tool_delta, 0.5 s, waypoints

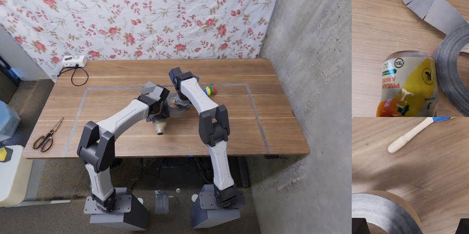R 48 802 584, 18 92 33, 93 -5 -37, 31. L -81 794 513, -1 84 54, 98 -10 18, 62. Camera 899, 0 84 55, 100 -1 0

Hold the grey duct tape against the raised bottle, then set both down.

R507494493503504504469 L500500500500499500460
